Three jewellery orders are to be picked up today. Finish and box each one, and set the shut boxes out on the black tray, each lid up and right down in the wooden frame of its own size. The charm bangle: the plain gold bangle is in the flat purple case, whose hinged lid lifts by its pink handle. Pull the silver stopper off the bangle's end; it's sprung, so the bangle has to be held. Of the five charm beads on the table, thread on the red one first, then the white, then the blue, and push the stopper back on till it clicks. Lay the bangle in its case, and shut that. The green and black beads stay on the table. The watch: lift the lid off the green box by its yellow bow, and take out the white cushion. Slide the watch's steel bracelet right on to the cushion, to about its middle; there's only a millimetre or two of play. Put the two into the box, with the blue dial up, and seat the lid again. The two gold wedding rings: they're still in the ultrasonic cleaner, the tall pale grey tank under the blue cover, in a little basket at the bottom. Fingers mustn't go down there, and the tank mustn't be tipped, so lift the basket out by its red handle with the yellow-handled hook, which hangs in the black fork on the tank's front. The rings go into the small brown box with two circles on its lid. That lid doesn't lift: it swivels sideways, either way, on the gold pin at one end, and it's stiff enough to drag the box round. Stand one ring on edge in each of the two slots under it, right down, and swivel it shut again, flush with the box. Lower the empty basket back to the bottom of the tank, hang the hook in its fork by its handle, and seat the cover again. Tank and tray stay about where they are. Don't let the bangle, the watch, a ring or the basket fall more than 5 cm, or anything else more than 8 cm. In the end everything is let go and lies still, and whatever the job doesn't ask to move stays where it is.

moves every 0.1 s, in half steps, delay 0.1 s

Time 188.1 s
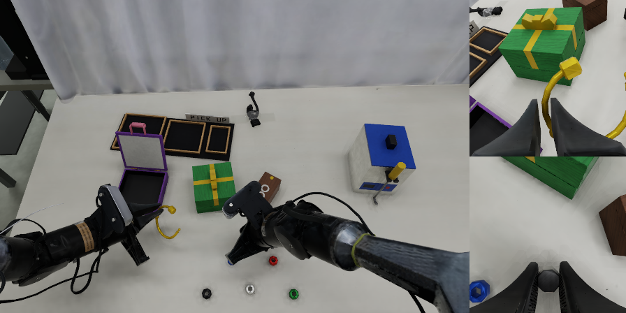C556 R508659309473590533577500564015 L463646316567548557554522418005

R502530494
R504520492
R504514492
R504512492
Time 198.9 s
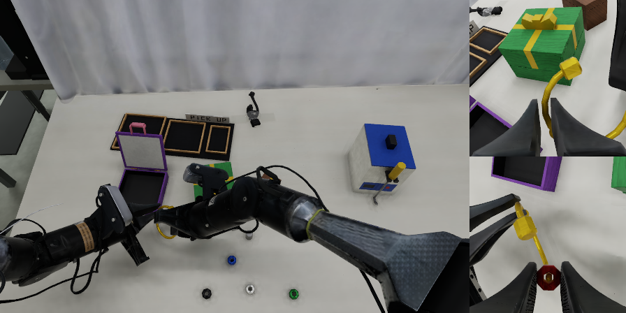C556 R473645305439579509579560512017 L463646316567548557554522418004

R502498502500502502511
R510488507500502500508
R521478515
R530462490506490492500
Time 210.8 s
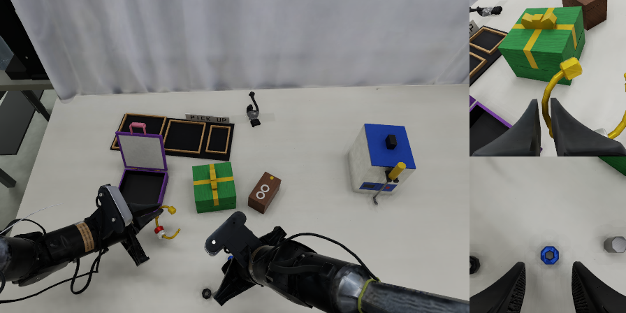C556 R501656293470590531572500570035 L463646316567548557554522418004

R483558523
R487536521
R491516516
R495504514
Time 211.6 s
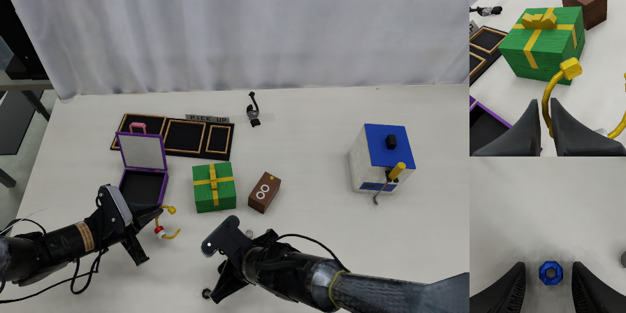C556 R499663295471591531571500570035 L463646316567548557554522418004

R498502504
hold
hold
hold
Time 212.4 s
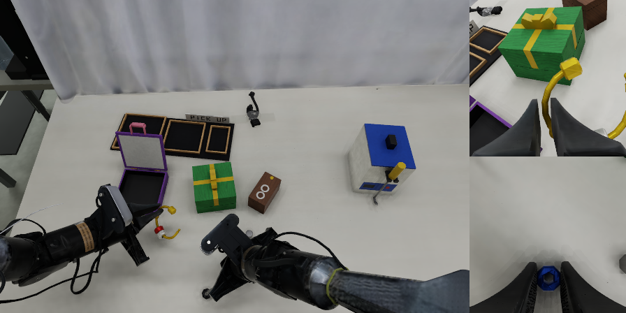C556 R499664296471591531572500570017 L463646316567548557554522418004

R500500500500500500492
R500500500500500500492
R498476502498504500490
R498452504496506502490
R483428517479526513490
R467416526463544526490
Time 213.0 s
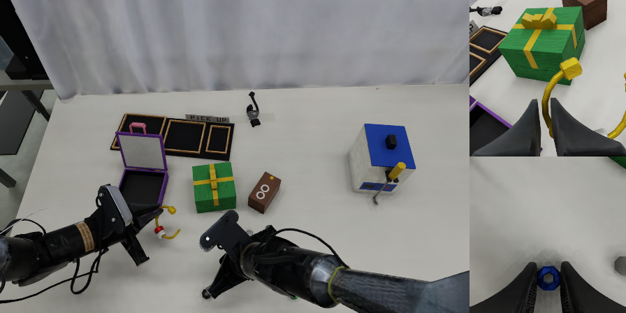C556 R498660297471591530574501568017 L463646316567548557554522418004

R461420528456548532490
R463426522458540534490
R473444515465528528490
R479456511471522524490
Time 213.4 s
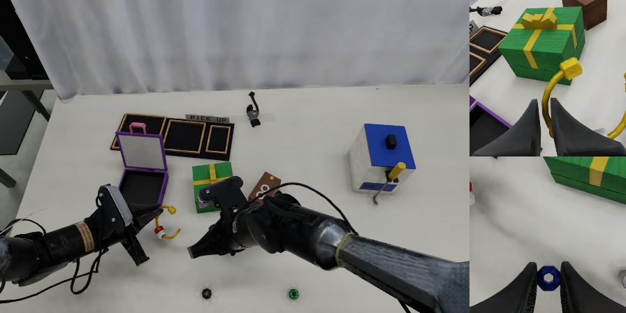C556 R492648304462590521586526544017 L463646316567548557554522418004

R463450518466526534490
R443438525456532546490
R431456518460528546490
R428482504470520538490
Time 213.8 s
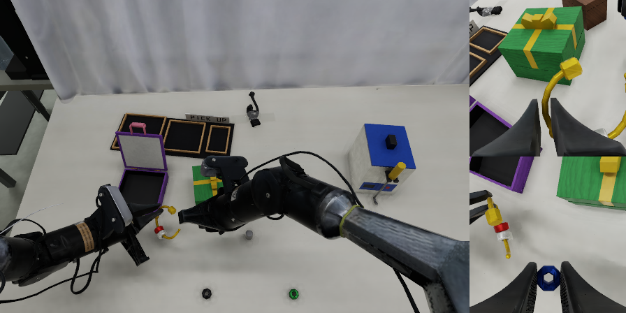C556 R486639309448584513584549522017 L463646316567548557554522418004

R445510489481508521490
R461518484491502510490
R473510485498498506490
R481500489
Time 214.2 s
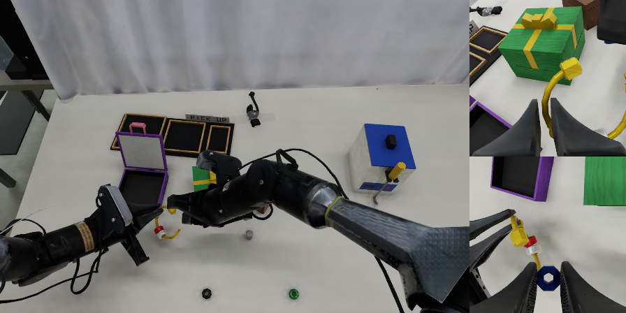C556 R479641309439579509580560510017 L463646316567548557554522418004

R487496489
R491498488
R491498488
R491498488
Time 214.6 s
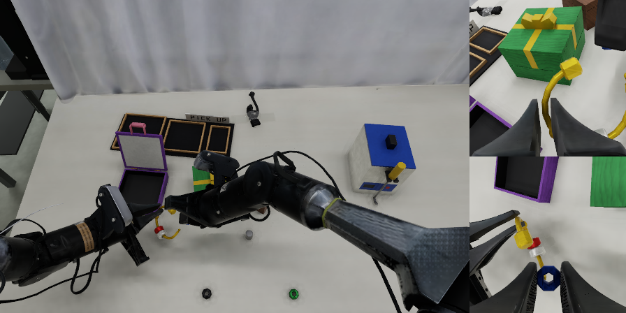C556 R478641309438578510579561511017 L463646316567548557554522418004

R493498490
R498500492
R500500496
hold
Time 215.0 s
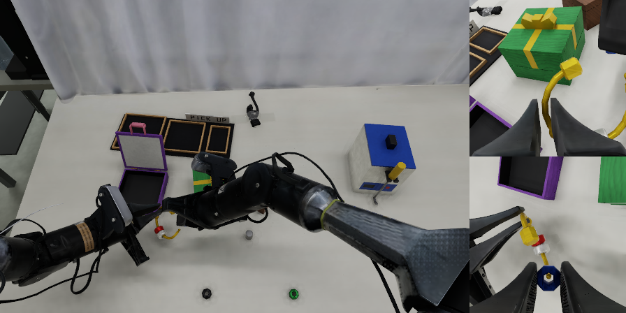C556 R477640308438578509578561511017 L463646316567548557554522418004

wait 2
R500504494
R498506492
R498504494
hold
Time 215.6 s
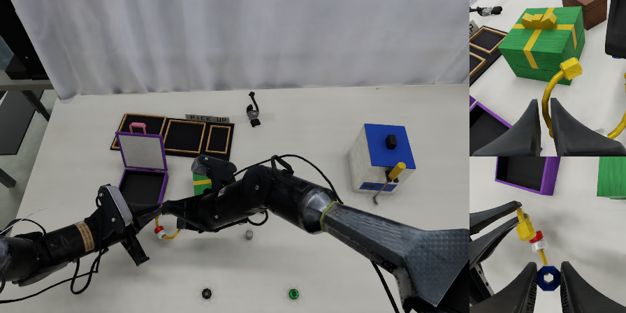C556 R477642307438578508578561511017 L463646316567548557554522418004

R496504500
R492508498
R490512497
R488516495
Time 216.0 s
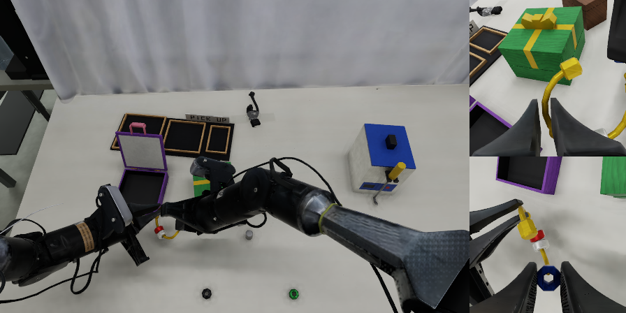C556 R476642307438578509578561512017 L463646316567548557554522418004

R494516496
R498512498
R500508500
R500508502
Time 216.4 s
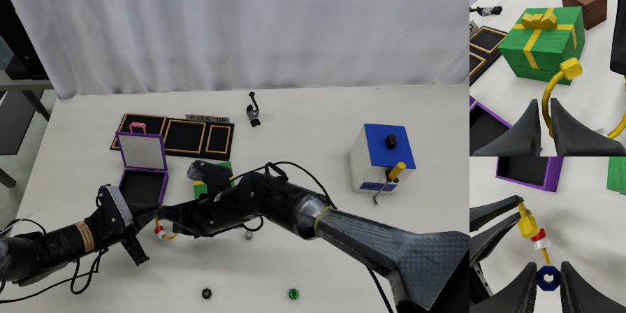C556 R475643306438578509578561512017 L463646316567548557554522418004

R500506502
R500506502
R500506502
hold
hold
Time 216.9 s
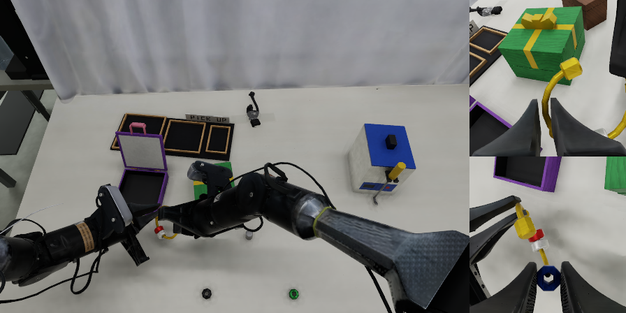C556 R475644306438578509578561511017 L463646316567548557554522418004

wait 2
R494508496
R488516493
R488516493
R494508496
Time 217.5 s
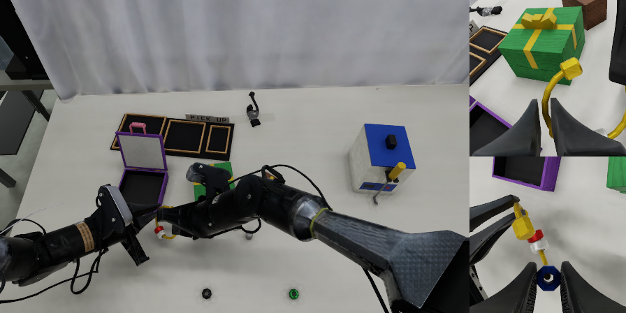C556 R473646305438578509578561511017 L463646316567548557554522418004

R498502498500500500514
R502500500500500500511
R512488507498500500508
R521476513
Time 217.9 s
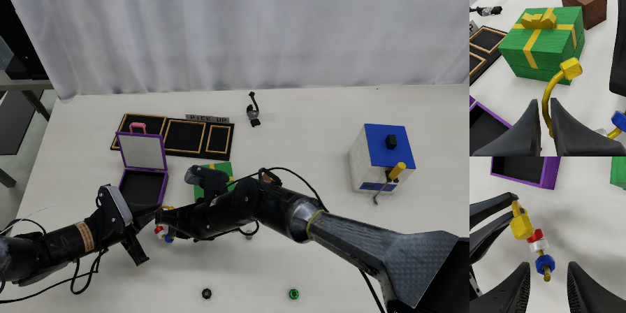C556 R473646305438578509578561511027 L463646316567548557554522418004

R538460500507484490500
R552442489517468479500
R586472490538460462500
R612512494551458449500
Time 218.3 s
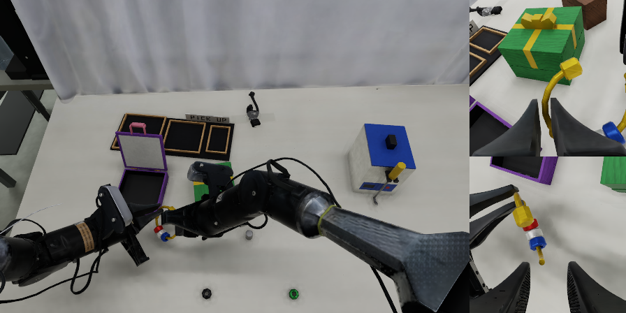C556 R479642304442581506580555522027 L463646316567548557554522418004

R639552509559460443500
R651570516563458443500
R633560519556460453500
R611544518550462465500
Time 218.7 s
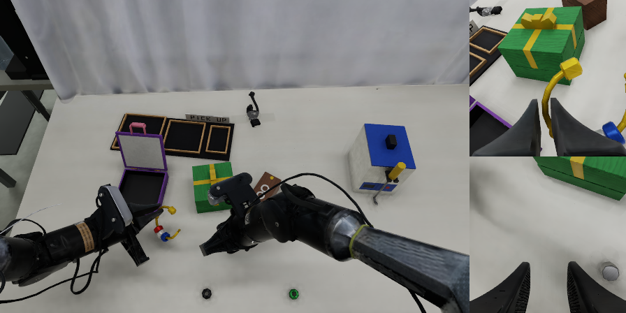C556 R500650303466592520583519553027 L463646316567548557554522418004

R565518519533476480500
R531500516520488493500
R511490513510496499500
R507488510
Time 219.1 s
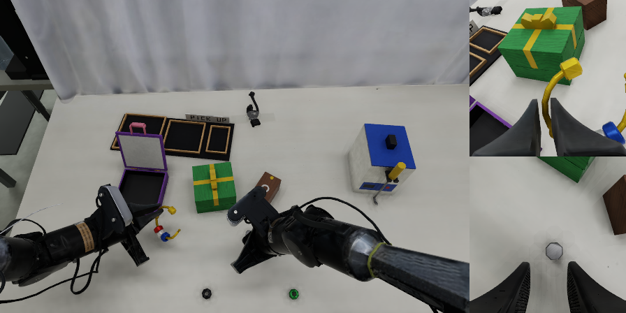C556 R511655305473591531575500566027 L463646316567548557554522418004

R506490508
R506492508
R504494506
R504496504
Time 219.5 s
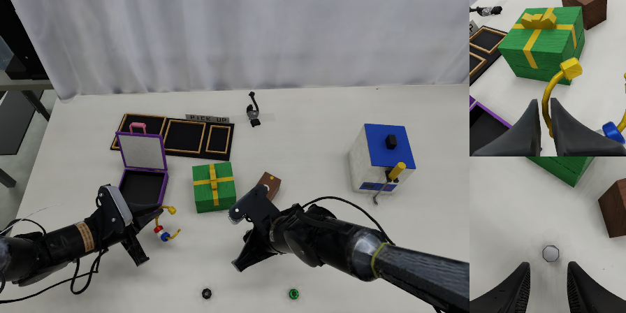C556 R511654305472591532576500565027 L463646316567548557554522418004

hold
hold
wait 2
R492520506500498500500
R483540515498494500500
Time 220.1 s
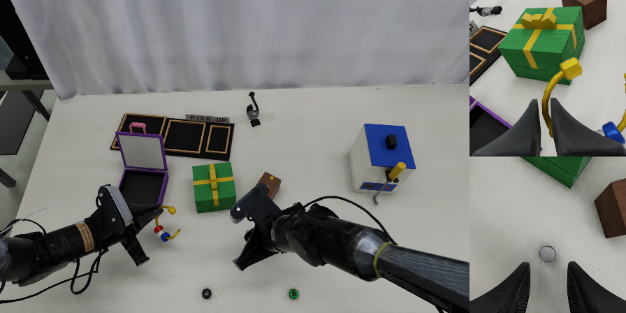C556 R511654306472590533576500566027 L463646316567548557554522418004

R479554519
R477554521
R481532517
R487516513
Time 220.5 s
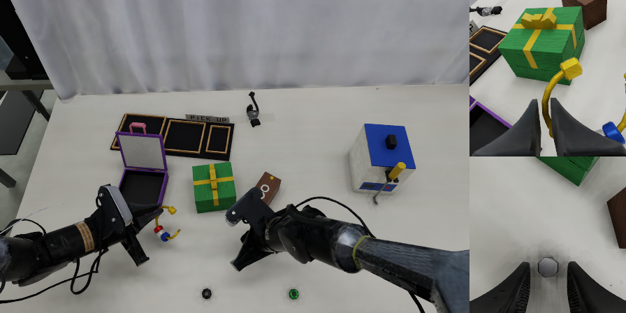C556 R509662308472591531573499568027 L463646316567548557554522418004

R490504509
R490502507
R492502506
R492502506
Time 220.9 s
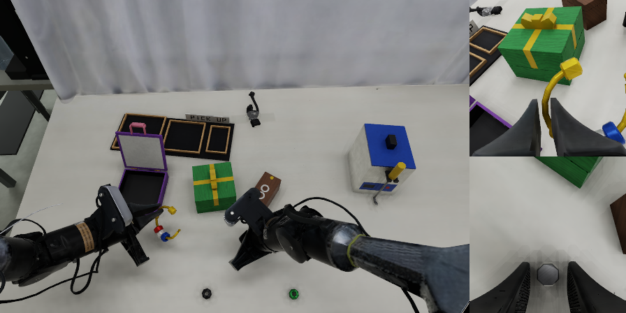C556 R509663308472591531573499568027 L463646316567548557554522418004

R494502504
R496500502
R498500500500500500495
R498500500500500500495
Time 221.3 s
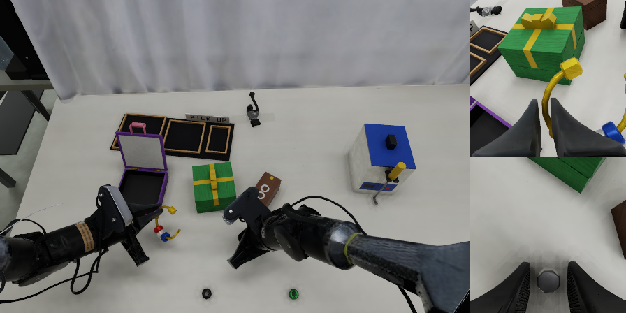C556 R508663309472591531574500568027 L463646316567548557554522418004

R500500498500500500494
R500500498500500500494
R500500498500500500494
R500500498500500500494
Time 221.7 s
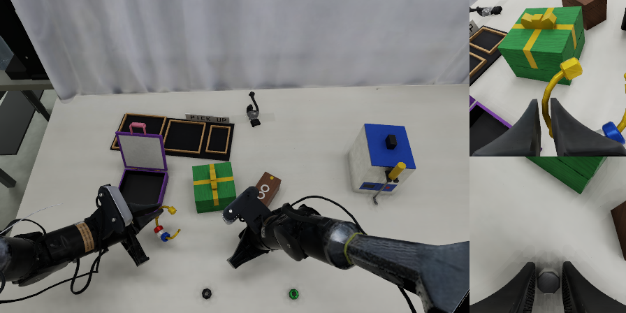C556 R508663309471591531574500568019 L463646316567548557554522418004

R500500498500500500494
R500500498500500500494
R500500498500500500495
R500500498500500500495
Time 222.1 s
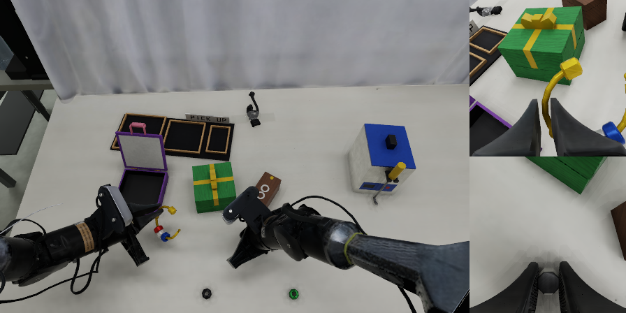C556 R508663309471591531574500568015 L463646316567548557554522418004

R500500500500500500507
hold
hold
hold
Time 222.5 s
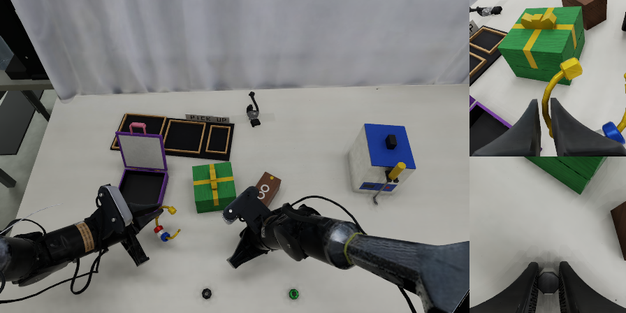C556 R508663309471591531574500568015 L463646316567548557554522418004

hold
R498476500498504502500
R496452500496506502500
R468426502479524515500
R440410503461538528500
R420404504450548541500
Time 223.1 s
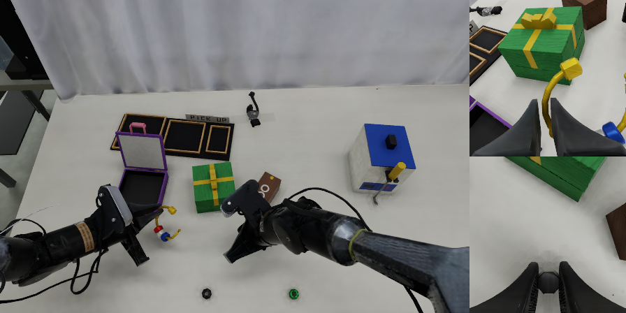C556 R506657309470591528578506562015 L463646316567548557554522418004

R414402500444552549500
R408412499443550555500
R402424497443548559500
R407460489456534546500
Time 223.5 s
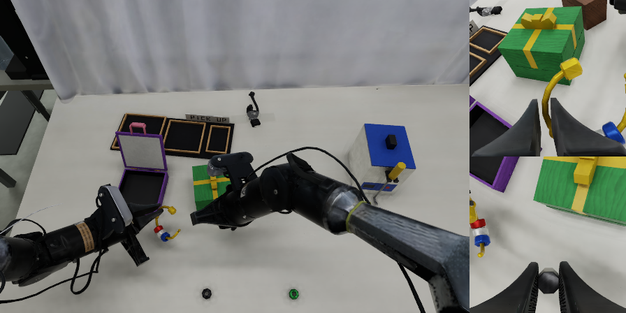C556 R491641311452586515585542531015 L463646316567548557554522418004

R417488482470522534500
R443510483483510519500
R457516484493504510500
R476508491
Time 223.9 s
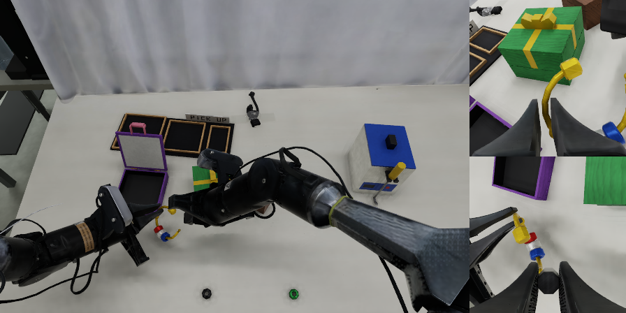C556 R479640309439579509579560511015 L463646316567548557554522418004

R486502497
R492498496
R496500496
R496500496
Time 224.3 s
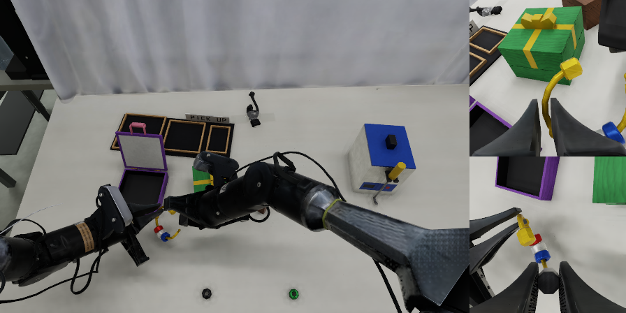C556 R478640309438578509579561510015 L463646316567548557554522418004

R496500496
R496500496
R496500496
hold
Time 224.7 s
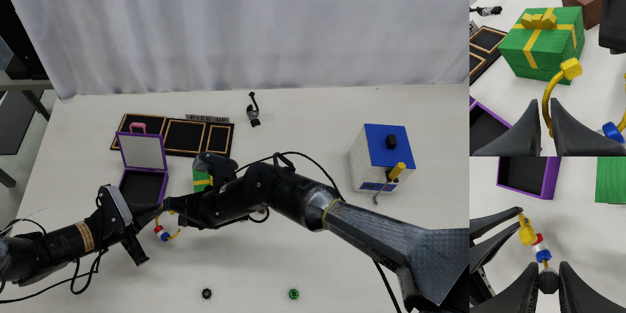C556 R477640308438578509578561511015 L463646316567548557554522418004

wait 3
R498502498
R496502494
R496502494
R498502498
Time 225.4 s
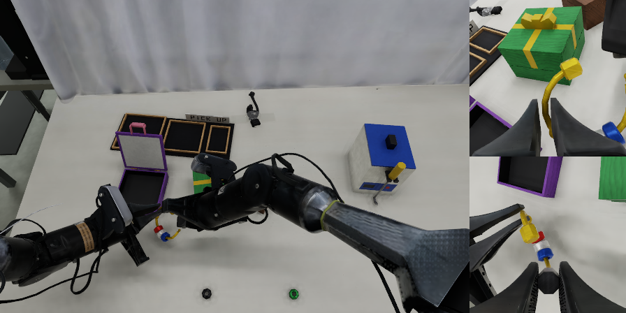C556 R476641308438578508578561511015 L463646316567548557554522418004

R496508498
R494514496
R490518495
R490518493
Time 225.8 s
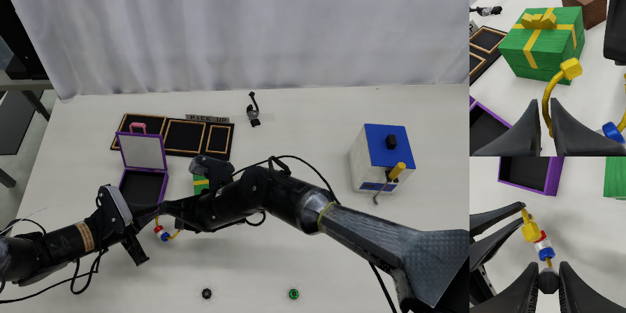C556 R475641307438578508578561511015 L463646316567548557554522418004

R494514494
R500510496
R502508496
R502508496
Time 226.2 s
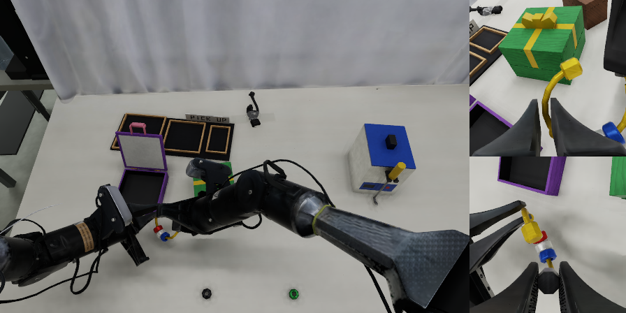C556 R474643307437577509578562511015 L463646316567548557554522419004

R502508496
R502508496
R502506496
R502504496
hold
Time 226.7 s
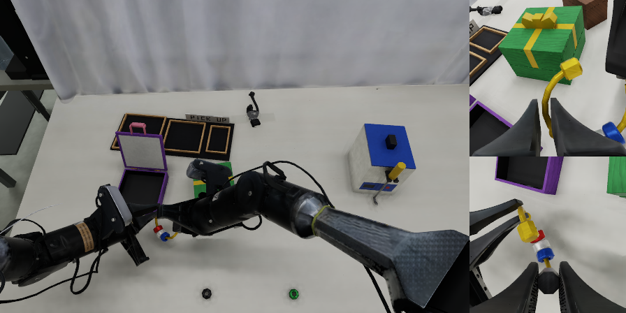C556 R474643306438578509578561511015 L463646316567548557554522419004

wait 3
R496504498
R494508496
R490514495
R486516493
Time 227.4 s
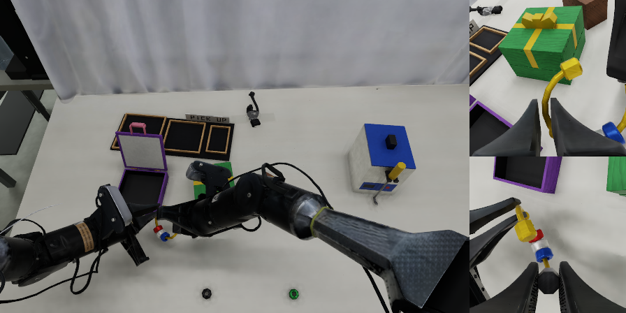C556 R474644306438578509578561511015 L463646316567548557554522419004

R488516493
R490514493
R492512492
R494508494
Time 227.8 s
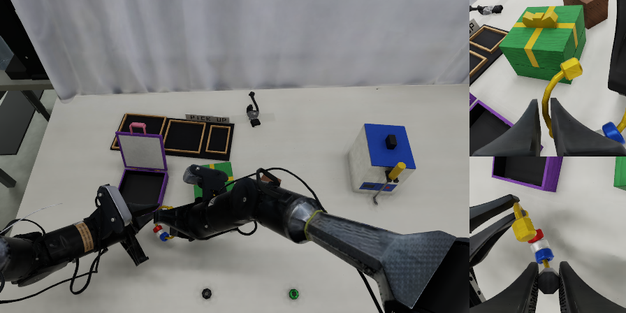C556 R472646306438578509578561511015 L463646316566549557554522419004

R504498500
R510492505
R508492504
R508494504
R506494504
R506494504
R506494504
R506494504
R506494502
R504494504
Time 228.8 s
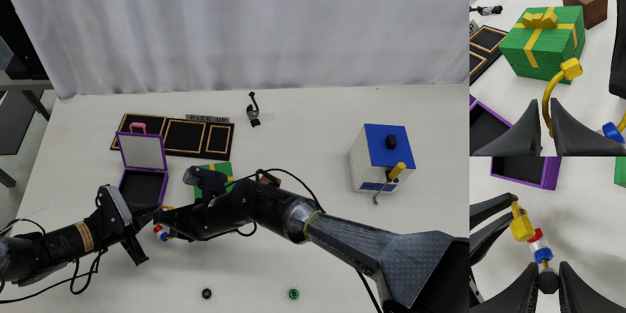C556 R473646305438578509578561511015 L463646316567548557554522419004

R502496504
R502496502
R502496502
R500498502
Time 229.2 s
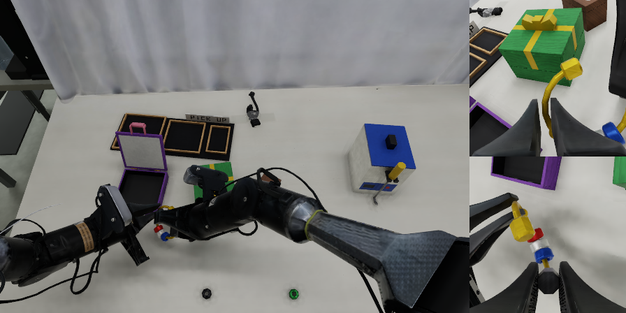C556 R473646305438578509578561511015 L463646316567548557554522418004

hold
hold
R500498502500502500514
R500498502500502500513
R508486506498502500508
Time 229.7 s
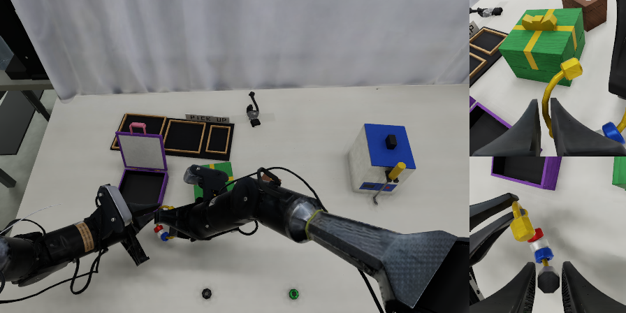C556 R473646305438578509578561511023 L463646316567548557554522418004

R517476511
R537458510500500498500
R550444507504498496500
R582436490507496490500 L491504514492480508496
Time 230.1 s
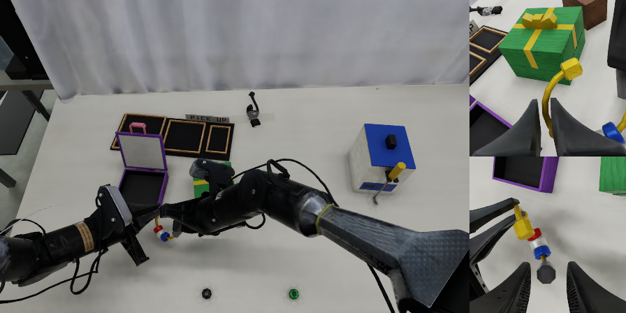C556 R478639307438578509579561511027 L463646316567548557554522418004

R611440470509496482500 L481508527485462515496
R636464459511494473512 L466508534475440519496
R648484458512494467512 L456508534467428518496
R652508462514492463519 L450504537461422516496
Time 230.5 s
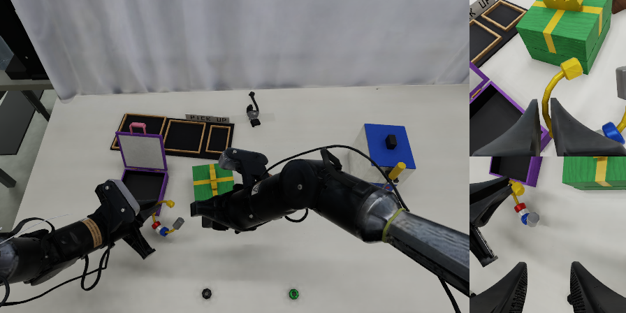C556 R495630303446583512583552517035 L460648320549559564567521429004

R654522462516492461514 L448502541457422516496
R654524462516492463511 L448494543451428515496
R654522462516494465505 L450492539445434513496
R654518464516496467500 L448496541436448509496
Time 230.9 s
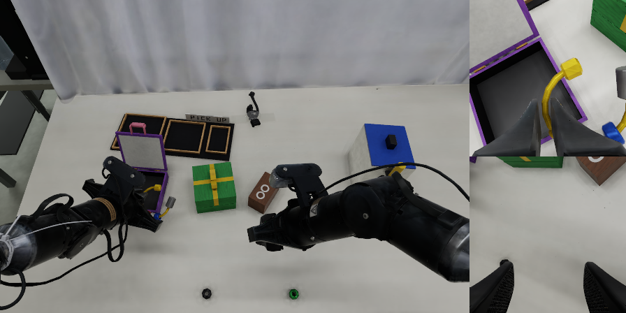C556 R520632297463591518591533524053 L451648327514578560589517457004

R654518464516498469500 L446506543428458504496
R654516464516500469500 L453522530436476501496
R654516464516500467500 L459530520448488499496
R633514469514500469500 L472528509464496500496
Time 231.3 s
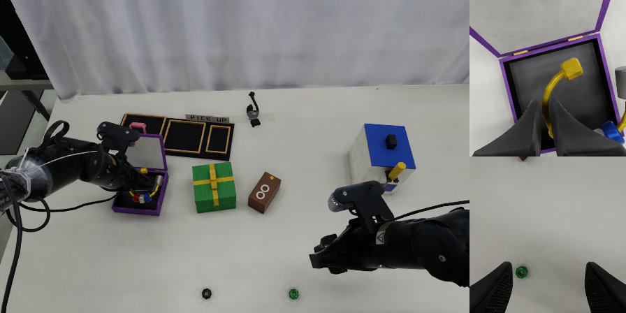C556 R546633291478594527595514527055 L444649335501595532596508474004

R611512470513500473500 L480520507476498499496
R565510481507500484500 L490510503488500501496
R532508490502500492500 L496502500494500500496
R508506498
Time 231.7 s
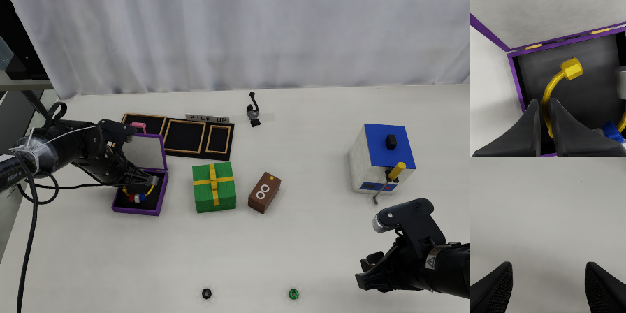C556 R563634287491594533597500526055 L441653336500598520597505475004

R502506500
R500506498
R500506498
R500506498
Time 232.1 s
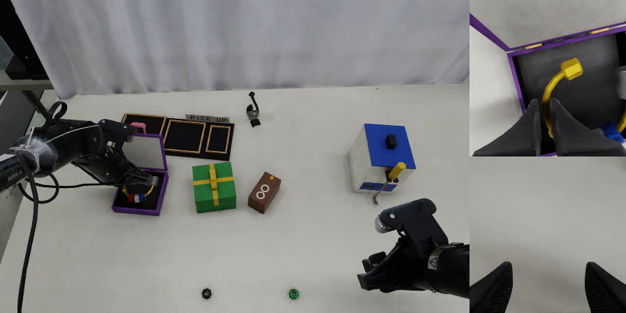C556 R564634287491594533597500526055 L440653336500598520597505474004

R500504500
hold
hold
hold
